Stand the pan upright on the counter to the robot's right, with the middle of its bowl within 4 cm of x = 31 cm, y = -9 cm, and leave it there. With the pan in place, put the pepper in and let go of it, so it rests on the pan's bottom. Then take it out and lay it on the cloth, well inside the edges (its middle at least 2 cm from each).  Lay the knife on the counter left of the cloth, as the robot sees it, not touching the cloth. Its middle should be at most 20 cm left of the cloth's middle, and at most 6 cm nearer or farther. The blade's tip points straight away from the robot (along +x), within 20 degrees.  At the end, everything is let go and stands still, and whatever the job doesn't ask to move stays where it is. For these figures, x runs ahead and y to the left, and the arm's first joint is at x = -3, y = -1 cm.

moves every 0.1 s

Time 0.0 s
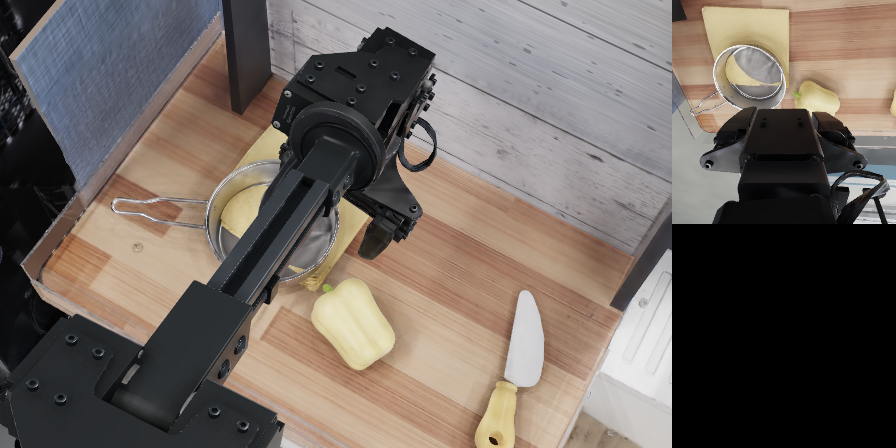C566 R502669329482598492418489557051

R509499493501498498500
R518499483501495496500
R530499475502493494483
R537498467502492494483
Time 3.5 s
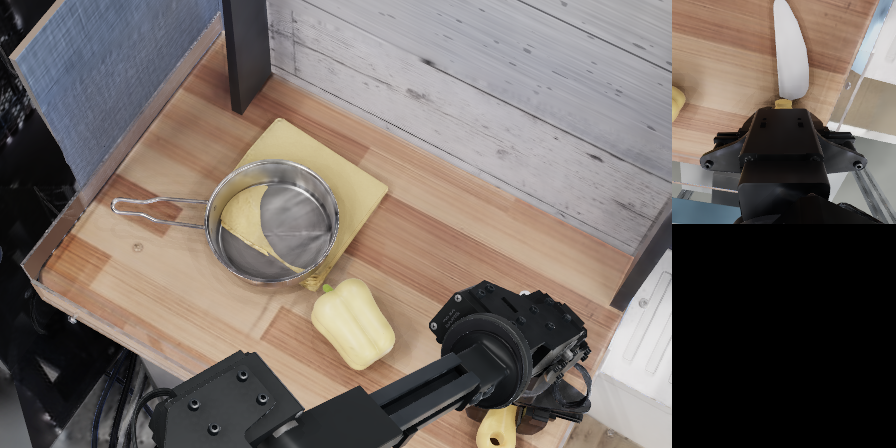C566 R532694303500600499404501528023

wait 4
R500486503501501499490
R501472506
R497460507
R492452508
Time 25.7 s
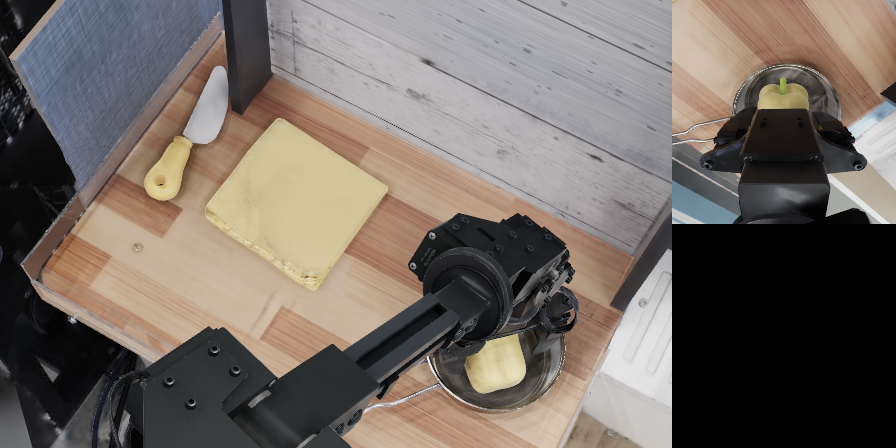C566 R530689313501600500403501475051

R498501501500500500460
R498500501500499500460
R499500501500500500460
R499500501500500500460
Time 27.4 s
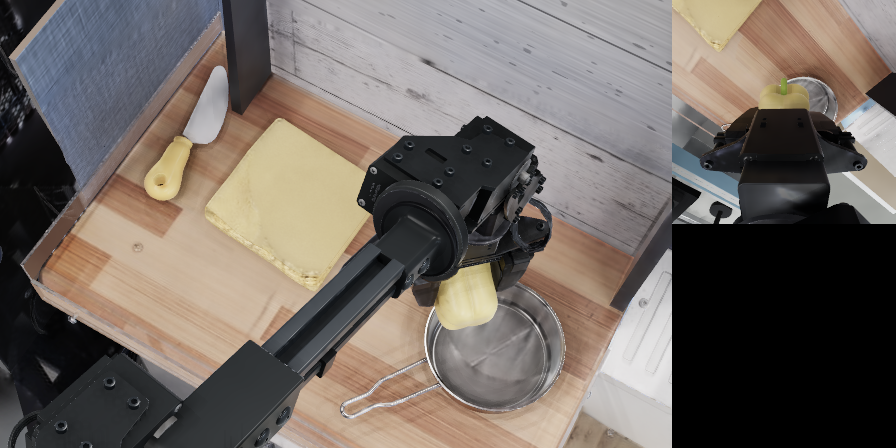C566 R521670321501600500403501477040

R443494548500496500490
R443501548500496500490
R443507546500495500490
R454520536500496500490
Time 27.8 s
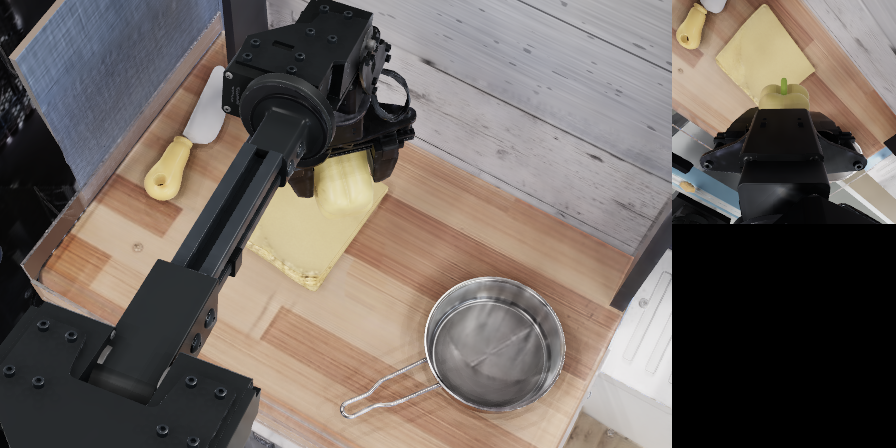C566 R503670338501600502403502476040

R464532526499497501490
R480539512
R493538503
R499528499
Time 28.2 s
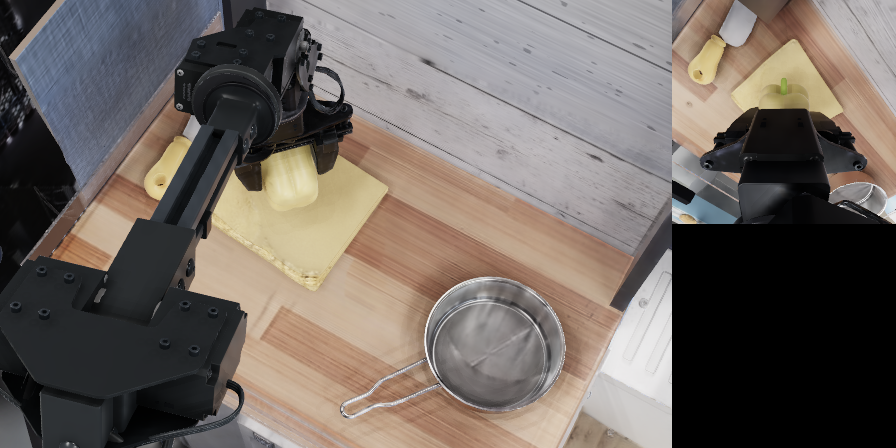C566 R493682346501600502404502472040

R501522497
R501511499
R501504499
hold
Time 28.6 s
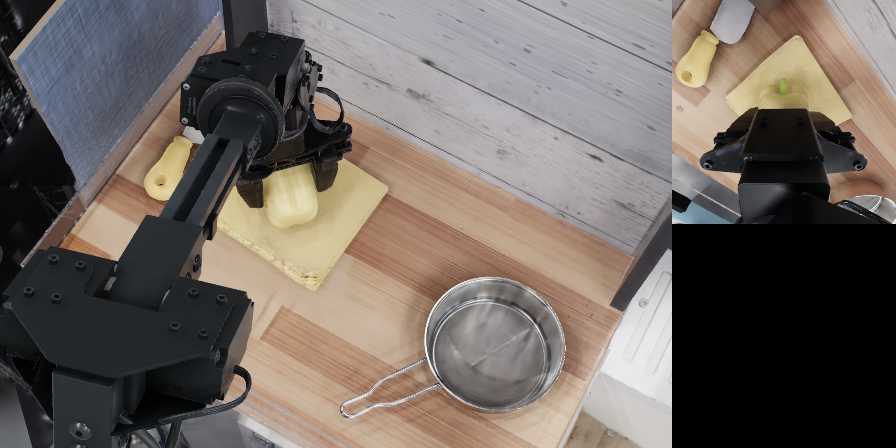C566 R493688345501600501404501472040

hold
R502500500
hold
R501500500500500500514
R501500500500500500512
R500500500500500500511
hold
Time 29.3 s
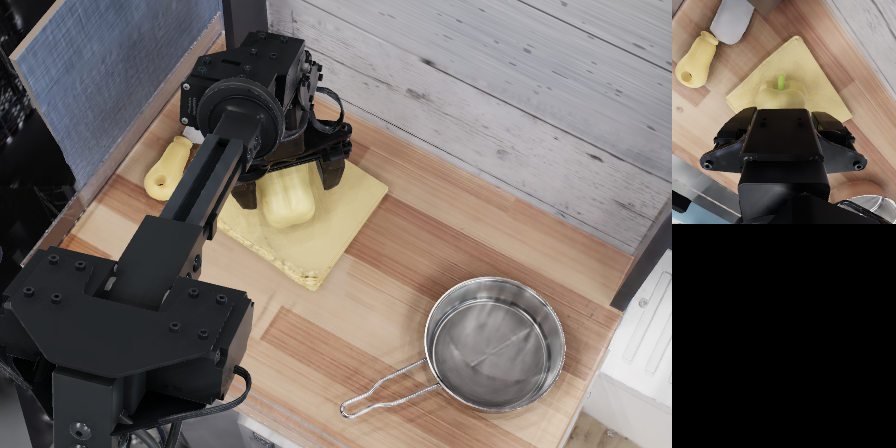C566 R493688345501600501404501472051

hold
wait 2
R504487501500501500500
R507473502501502499500
R505465499
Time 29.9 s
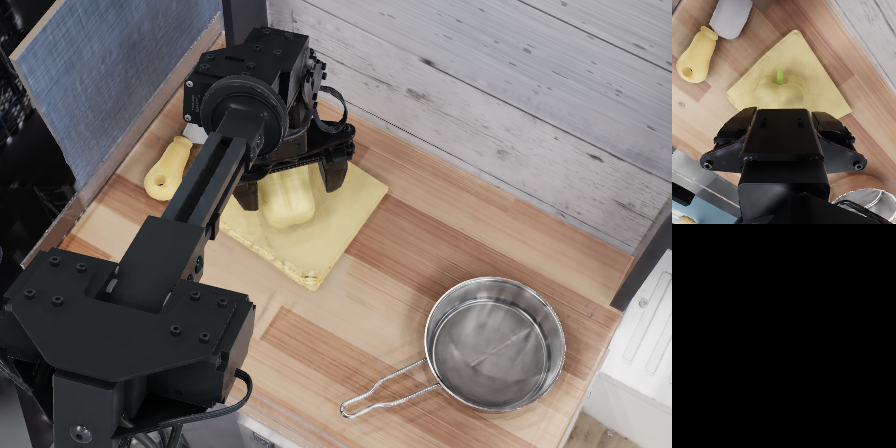C566 R494685344500600498404500473051

R503458499501500500500
R503459493
R505463486
R506470483
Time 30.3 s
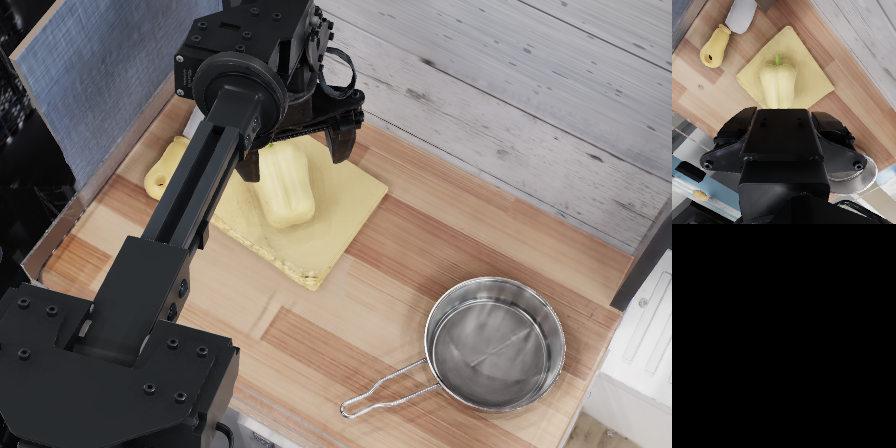C566 R495671342501600501403501475051

R506475482
R504486488
R502492495
R500497497
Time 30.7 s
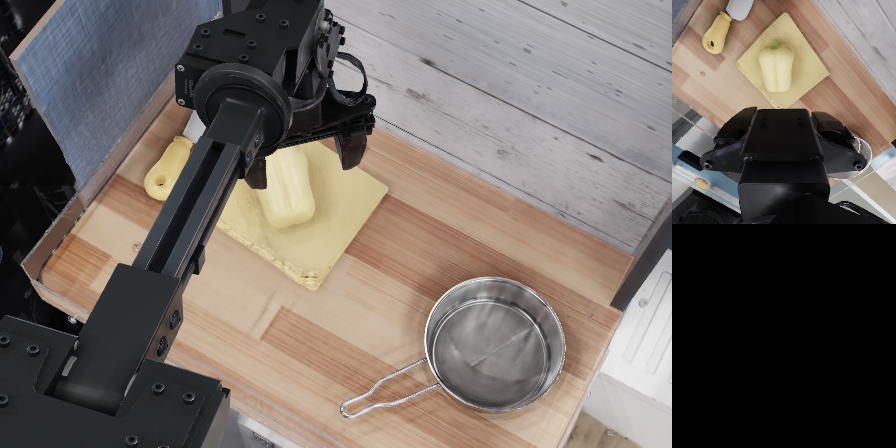C566 R497666338501600501403502475051

R500497498
R500498498
R500497498
R500497499
hold
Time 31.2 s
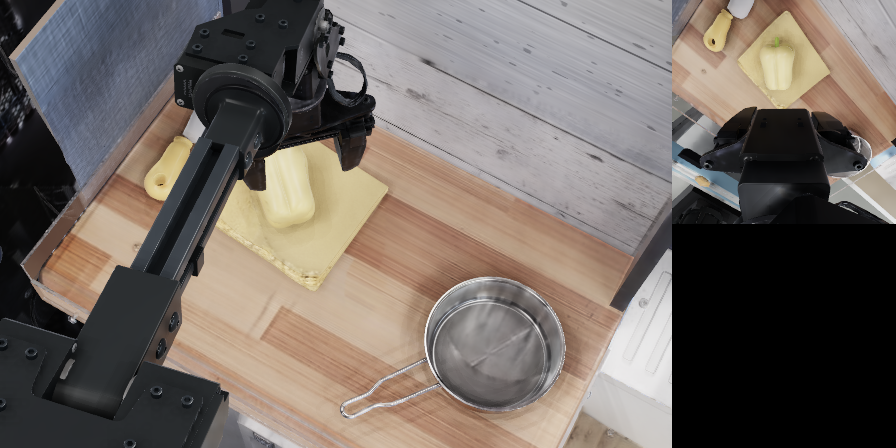C566 R497666338501600501403501475051

hold
hold
hold
hold
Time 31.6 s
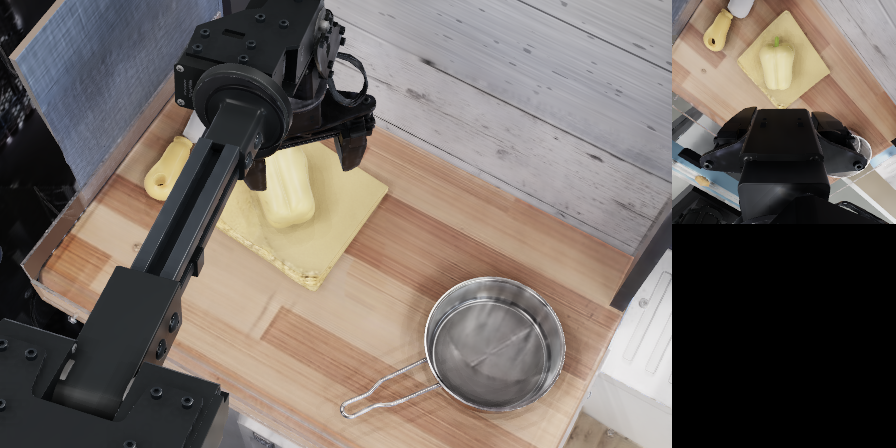C566 R497666338501600501403501475051

hold
hold
hold
hold
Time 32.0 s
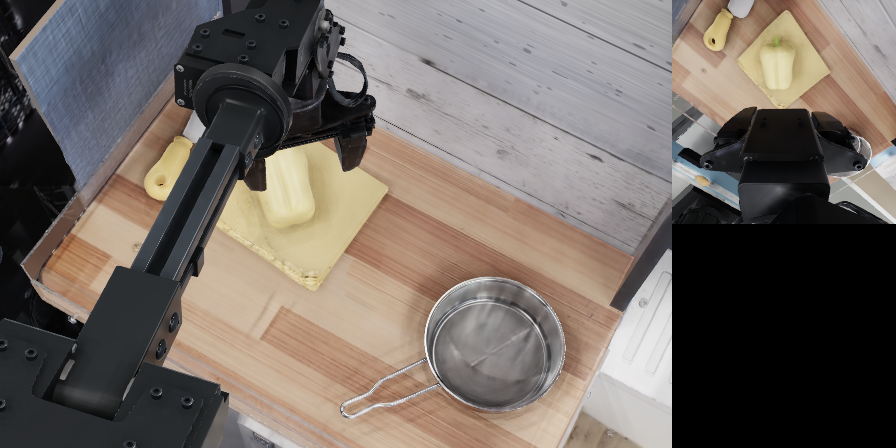C566 R497666338501600501403501475051

hold
hold
hold
hold
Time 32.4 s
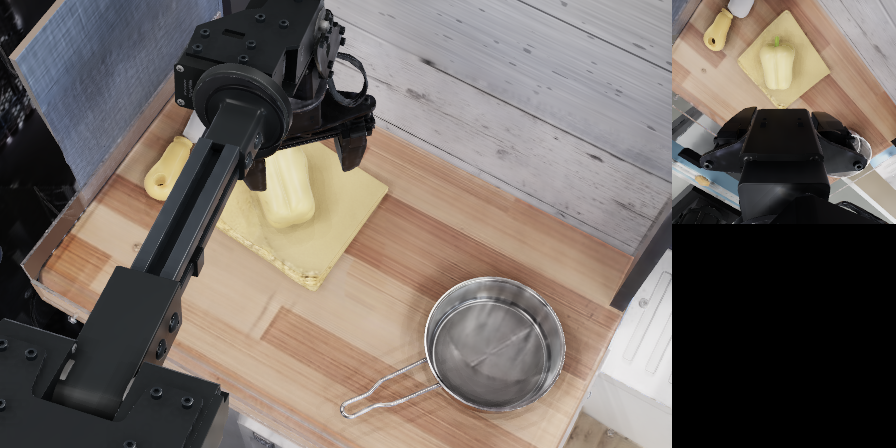C566 R497666338501600501403501475051

done
